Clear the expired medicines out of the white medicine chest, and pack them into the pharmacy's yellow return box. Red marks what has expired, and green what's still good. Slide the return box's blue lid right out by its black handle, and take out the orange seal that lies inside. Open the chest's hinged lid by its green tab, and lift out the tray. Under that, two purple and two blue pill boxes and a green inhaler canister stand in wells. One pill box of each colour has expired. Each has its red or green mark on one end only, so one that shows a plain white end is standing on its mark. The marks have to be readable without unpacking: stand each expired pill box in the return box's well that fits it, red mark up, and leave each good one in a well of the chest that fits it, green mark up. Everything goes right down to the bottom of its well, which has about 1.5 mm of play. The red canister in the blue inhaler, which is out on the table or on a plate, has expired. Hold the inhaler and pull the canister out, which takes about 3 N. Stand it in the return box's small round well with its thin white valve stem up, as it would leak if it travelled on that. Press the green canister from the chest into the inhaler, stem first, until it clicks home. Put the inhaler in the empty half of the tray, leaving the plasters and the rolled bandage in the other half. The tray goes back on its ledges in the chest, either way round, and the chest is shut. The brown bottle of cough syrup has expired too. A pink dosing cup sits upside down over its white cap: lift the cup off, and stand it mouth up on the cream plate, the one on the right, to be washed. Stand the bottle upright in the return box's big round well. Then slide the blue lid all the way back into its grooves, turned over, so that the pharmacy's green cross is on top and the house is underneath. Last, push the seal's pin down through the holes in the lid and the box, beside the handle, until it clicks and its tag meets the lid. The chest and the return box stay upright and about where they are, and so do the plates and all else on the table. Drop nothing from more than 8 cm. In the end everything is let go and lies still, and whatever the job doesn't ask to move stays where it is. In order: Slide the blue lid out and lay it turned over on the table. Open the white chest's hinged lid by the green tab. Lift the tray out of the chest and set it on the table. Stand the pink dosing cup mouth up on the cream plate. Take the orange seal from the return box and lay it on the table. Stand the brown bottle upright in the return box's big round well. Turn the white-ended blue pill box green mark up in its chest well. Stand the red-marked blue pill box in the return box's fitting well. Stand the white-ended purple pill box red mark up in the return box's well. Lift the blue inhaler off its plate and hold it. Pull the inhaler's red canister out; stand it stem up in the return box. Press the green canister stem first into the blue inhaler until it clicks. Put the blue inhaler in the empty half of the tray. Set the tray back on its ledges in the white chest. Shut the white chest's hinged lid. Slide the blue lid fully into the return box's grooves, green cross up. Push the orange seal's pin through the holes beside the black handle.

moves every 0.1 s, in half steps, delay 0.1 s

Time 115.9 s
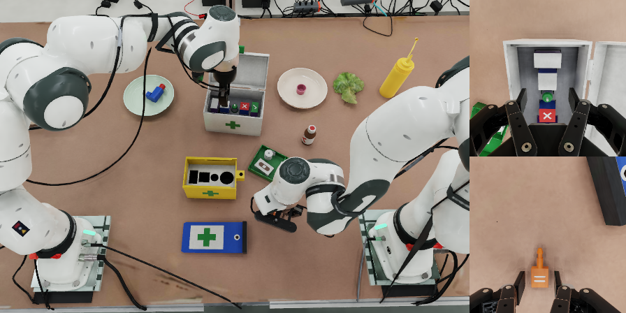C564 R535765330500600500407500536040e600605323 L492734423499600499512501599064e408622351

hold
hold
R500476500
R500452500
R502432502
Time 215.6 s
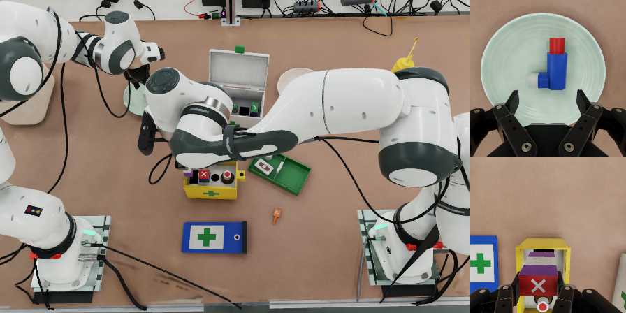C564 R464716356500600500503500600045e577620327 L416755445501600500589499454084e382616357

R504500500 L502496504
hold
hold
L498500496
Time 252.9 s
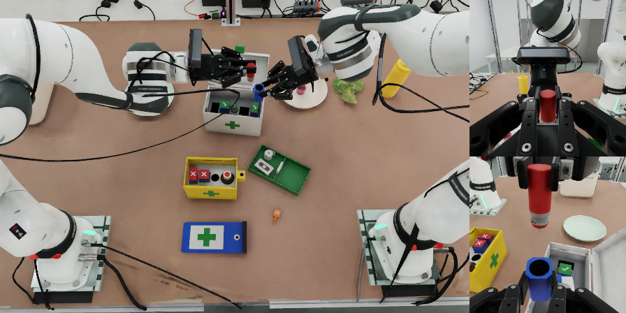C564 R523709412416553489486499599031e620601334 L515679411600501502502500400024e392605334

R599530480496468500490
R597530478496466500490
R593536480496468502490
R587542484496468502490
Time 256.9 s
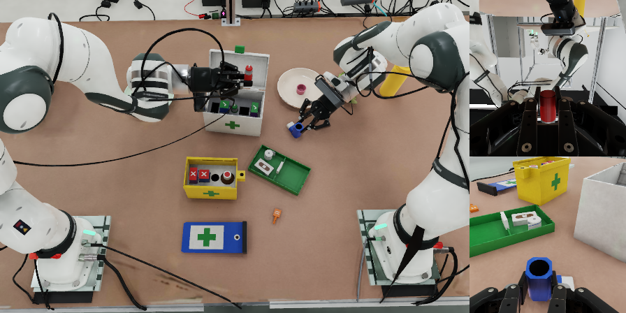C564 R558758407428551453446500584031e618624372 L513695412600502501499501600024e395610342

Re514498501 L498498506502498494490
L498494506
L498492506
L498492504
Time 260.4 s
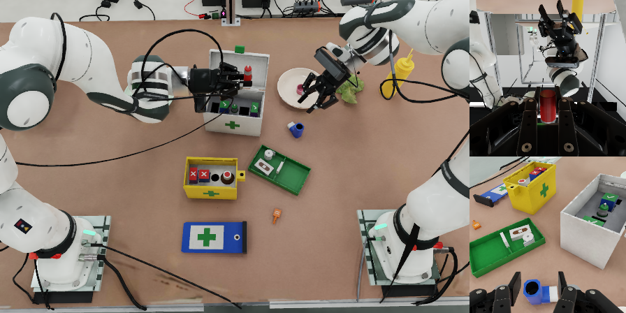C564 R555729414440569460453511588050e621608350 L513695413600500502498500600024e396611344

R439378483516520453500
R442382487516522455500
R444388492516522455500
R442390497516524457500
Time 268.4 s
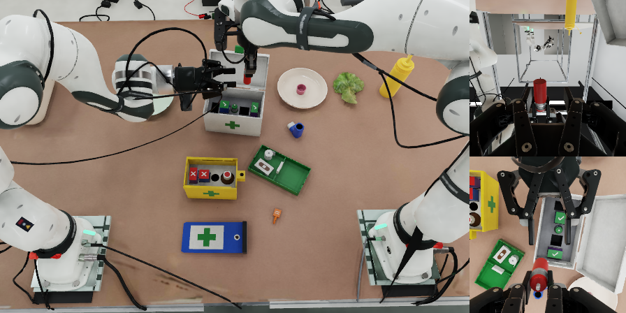C564 R510687413499600499498501600023e605607341 L498696415600500504496500600050e390608341

L419496478498508510500
R491510480 L427492481493510520500
R482518461 L429494483489514528500
R473528437500502498490 L428496489488514536500
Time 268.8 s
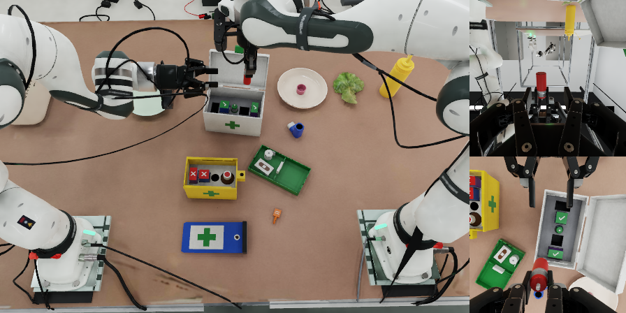C564 R509687411499600498497502600023e605607341 L486695414600508500500503600050e384605337

R467536420 L430496497488512538500
R468540416502506500490 L436498499488510538500
R470540419504506502490 L442500501488508538500
R473538421506506502490 L444504504490508540500
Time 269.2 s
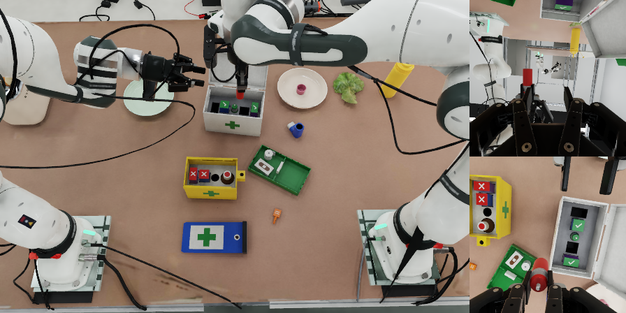C564 R502692399501600496498504600023e603607339 L476694414597525494504509599050e380602331

R477536421506506502490 L446504508490508540500
R479534421506506502490 L445502512490508540500
R479532421508506502490 L443500516490506538500
R479532421508504502490 L443502518490506538500
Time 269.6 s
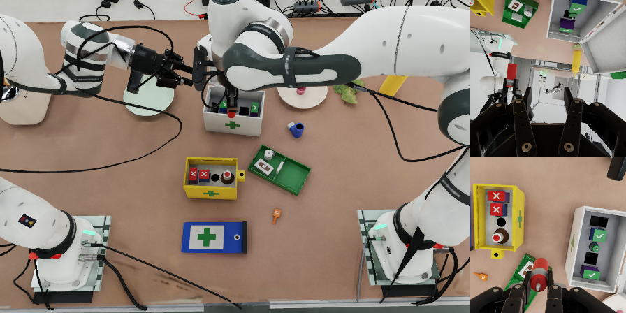C564 R496698386501600496499504600023e601607336 L468694414590542488505516599050e377600327

R481532421508504502490 L443504518492506540500
R481532423508504502490 L445504516492506540500
R481532425508504502490 L449504518494504540500
R481534427510504502490 L457506518496504540500
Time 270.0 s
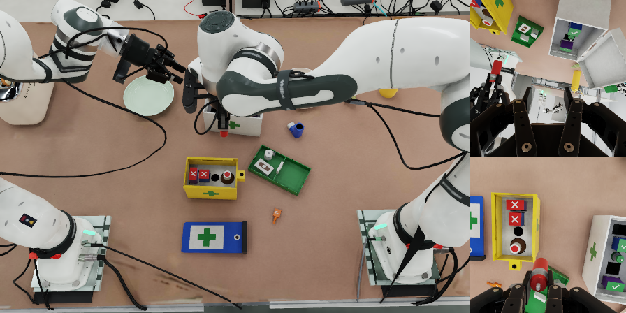C564 R490703370501600495500505600023e600607334 L459694416579559483505521598050e376600325

R479538429510504502490 L465510518498504542500
R479540435510504500490 L471512519498504540500
R479552441510504500490 L491520520502504546500
R476564449508504502490 L509528518506506552500
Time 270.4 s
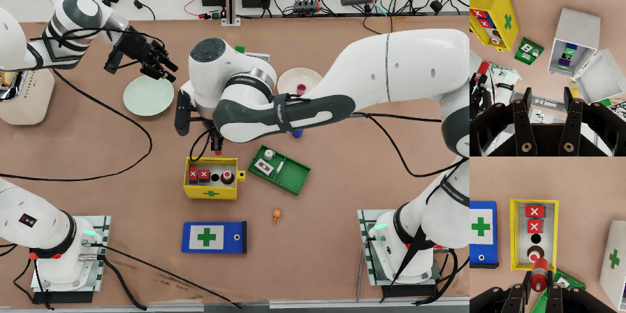C564 R487707359501600496502504600023e598607332 L455695417568571481502523597050e376599324

R483556469508502502490 L517524517504506540500
R491564488508502502490 L541532522508506540500
R496570500508502502490 L555548526512508545500
R498568506508502502490 L573560531514510545500
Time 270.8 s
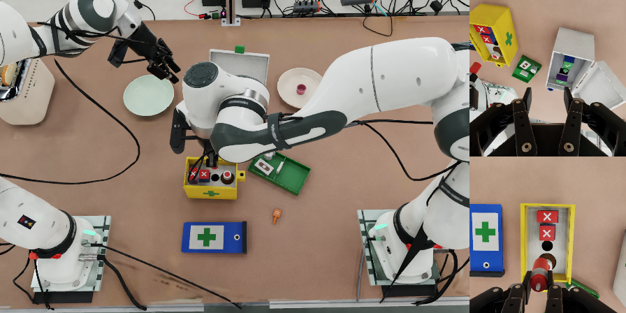C564 R485715354501600497502503600023e595609332 L458697416551584483500520598050e379600325

R502564508506502502490 L591564532514510543500
R502558508506502502490 L596566536514510539500
R502538508508502504490 L594566538514510537500
R502524510508500504490 L594564538515510533500
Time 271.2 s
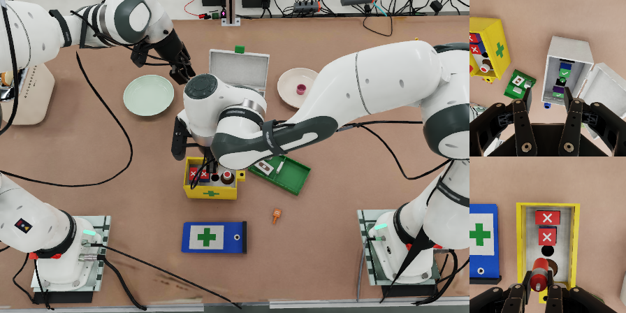C564 R484724354501600496502504600023e592611334 L472704416531594488502512599050e387603330

R504512510508500502490 L594562538515510531500
R506506510508500502490 L574552537511508525500
R506506510508500502490 L574550537511508525500
R506506510508500502490 L576552537511510529500
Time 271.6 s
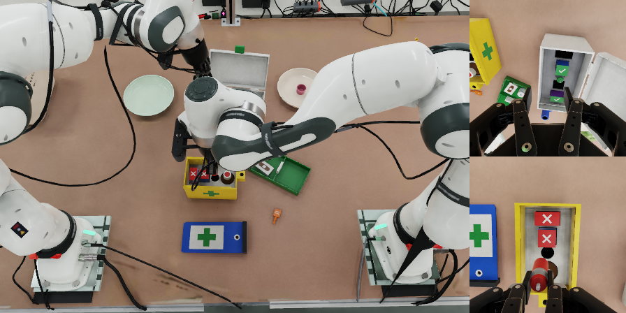C564 R484724354501600497502503600023e592611334 L483709417521597492505507600050e395607335

R506506506506502502490 L585556534513510531500
R506502504 L571550529509508526500
R506498502 L567562529509506526500e576570557
R506494500 L557570533509506526500e574574557
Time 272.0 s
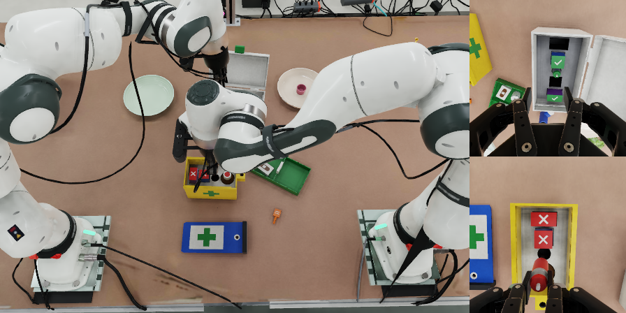C564 R484726355500600499503501600023e592611334 L494714418510599497509502600050e403613340

R504494500 L545564532507506522500
R504494500 L533568527503504516500
R502496500 L521568527501502512500
L509566522501502512500
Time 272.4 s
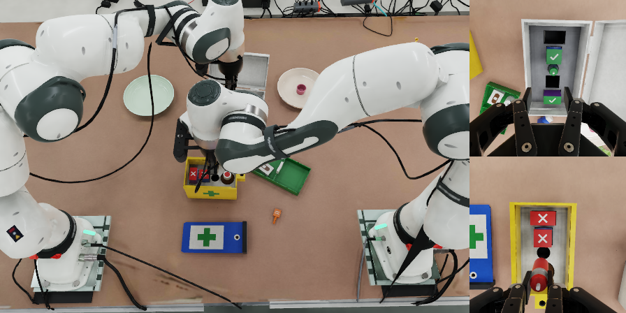C564 R485725355500600500503500600023e593611334 L499722419504600498511501599050e409619345

L505554522504500510500
L505548520504500508500
L507544520504500506500
L507542520506502506500
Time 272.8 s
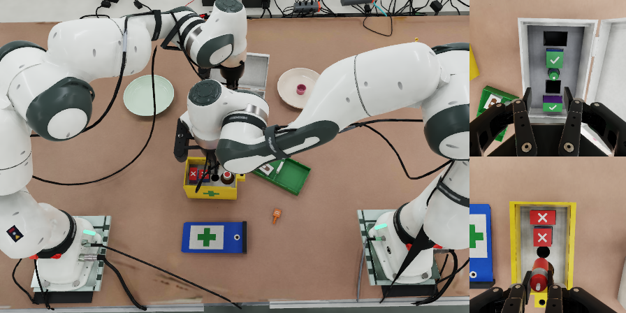C564 R485725355500600500503500600023e593610334 L499726419502600498511502599050e411621346

L507544522506502506500
L507544520506502506500
L507546520504500506500
L507544520504500504500
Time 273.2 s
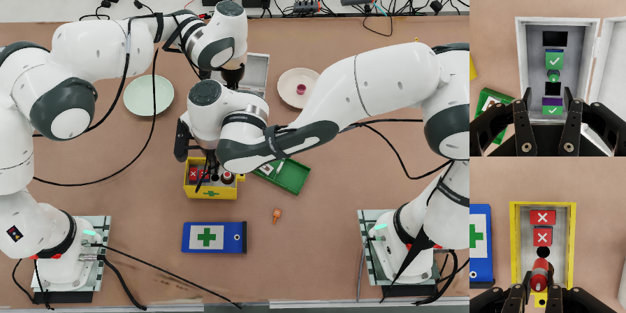C564 R485725355500600500503500600023e593610334 L499729419502600498511502599050e412622347

L507538520506500504500
L505532520506502504500
L503528518506502504500
L503524518504502506500
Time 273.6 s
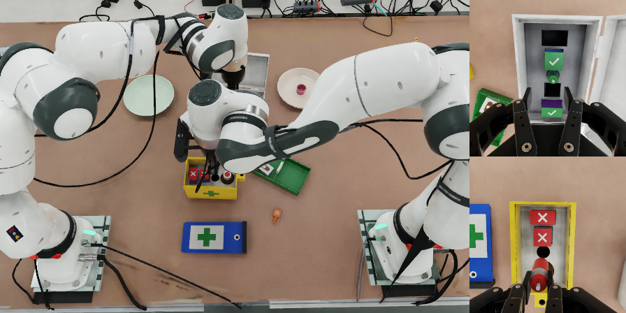C564 R485725355500600500503500600023e593610334 L500731420502600498511502599050e412623348

L501524518504502506500
L501524516504502506500
L503522514
L507516512
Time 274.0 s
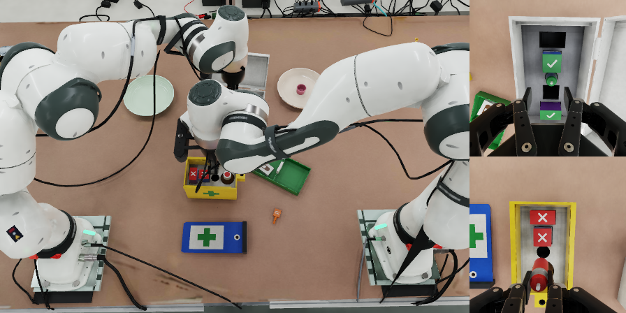C564 R485725355500600500503500600023e593610334 L499733421500600499511501599050e413624348

L508508508
L504502504
hold
L496494498
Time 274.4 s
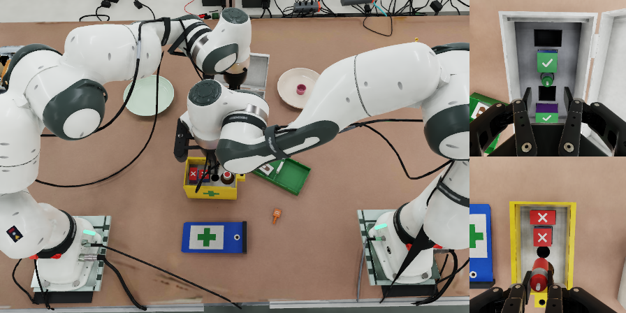C564 R485725355500600500503500600023e593610334 L501735422500600500512500599050e414626349

L496494496
L494496496
L494496494
L494496494
L494496496
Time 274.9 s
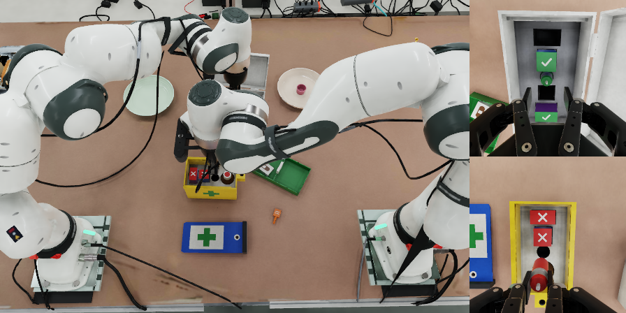C564 R485725355500600500503500600023e593611334 L501735422500600500511500599050e415626349

L496496496
L496496496
L496496498
R498510500 L496496498
R498522500 L496496498
R498534500 L498496498
R500542500 L498498498
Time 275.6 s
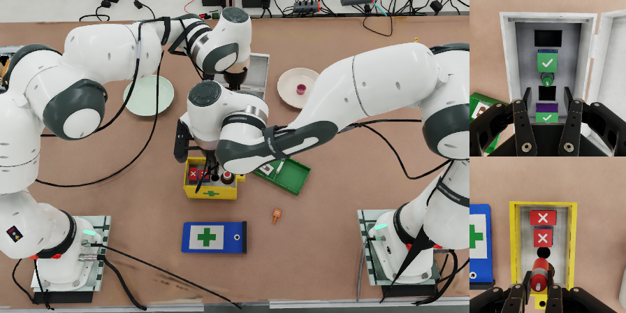C564 R484728355500600499503501600023e591612335 L500734422499600500511500599050e414626349

R502542502
R504538502
R506530504 L498502498
R506518504 L498502498
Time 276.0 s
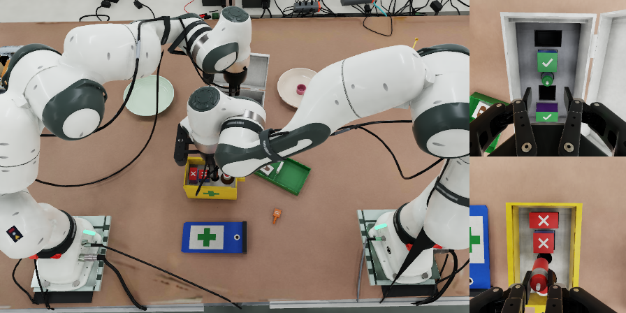C564 R484733354500600498503502600023e589613336 L500734422499600500511500599050e414626349

R506516504 L498502498
R506516504 L498502498
R506518504 L498502498
R506520504
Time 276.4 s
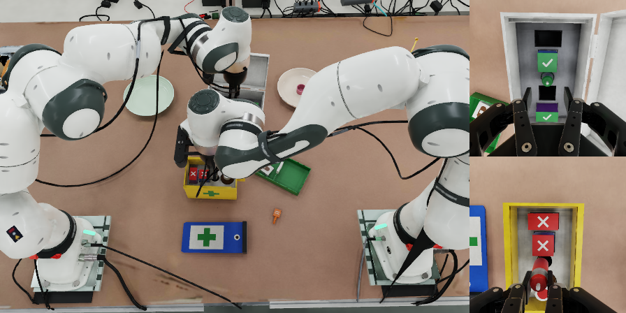C564 R483735354500600498503502600023e588614336 L500734422499600500511500599050e414626349

R508518504
R508512502
R508508502
R508504504
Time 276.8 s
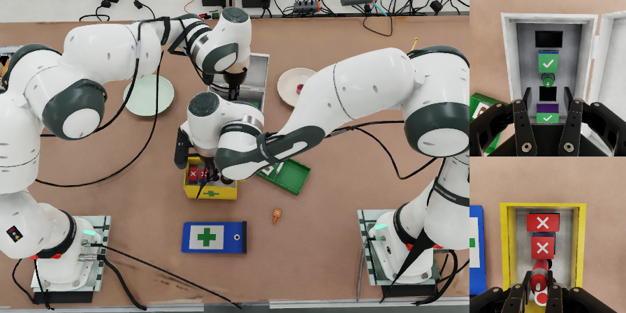C564 R483737354500600498503502600023e587615337 L500734422499600500511501599050e414626349

R508502504
R510502504
R510502504
R508502502
R508500500
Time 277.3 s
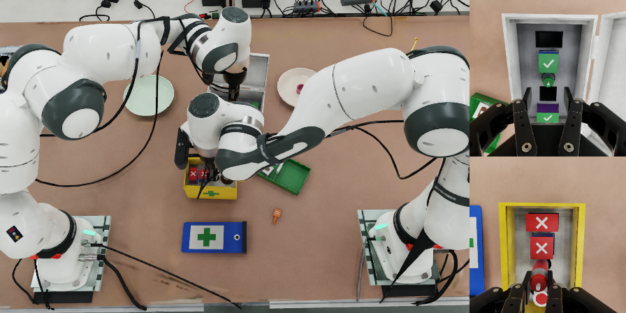C564 R483737355500600499503501600023e587615337 L500734422499600500512501599050e414625349

R506498500
R506496500
R504494500
R504494500
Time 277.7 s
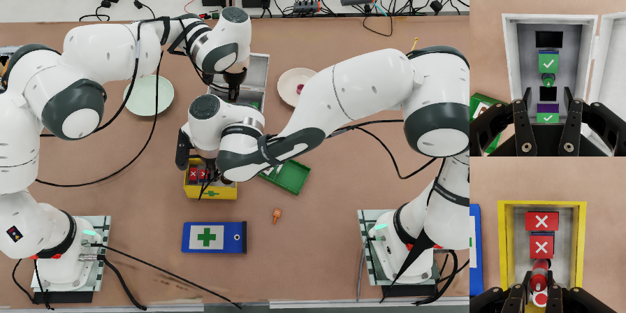C564 R484738355500600499503501600023e588615337 L500734422499600500512501599050e414625349

R504494500
R504494500
R504496500
hold
hold
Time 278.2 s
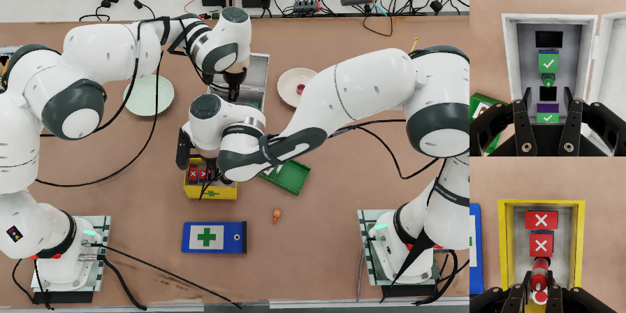C564 R484737355500600500503500600023e588614336 L500734422499600500512500599050e414625349

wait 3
R496506500502500502490
R494512500
R494514500
R496512500
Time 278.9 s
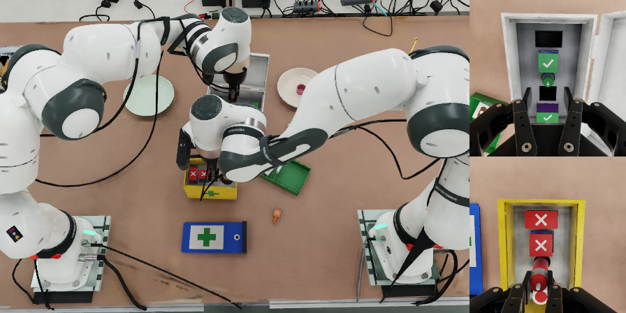C564 R484738355500600500503500600023e588614336 L500734422499600500512500599050e414625349

R496508502
R494506502
R494506502
R494506502
R494506502
R496506500
R496506500
R496506500
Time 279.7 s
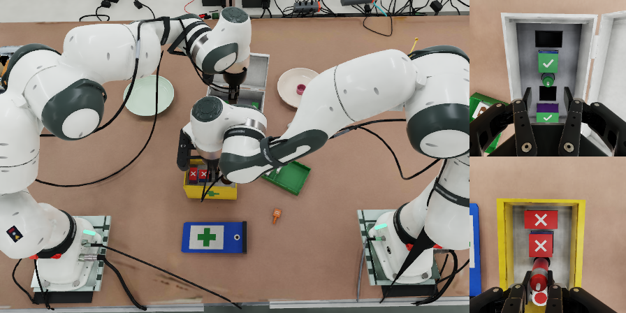C564 R484738355499600501503499600023e588614336 L500734422499600500512500599050e414625349

R496504500
R496502500
R496498502
R496498502
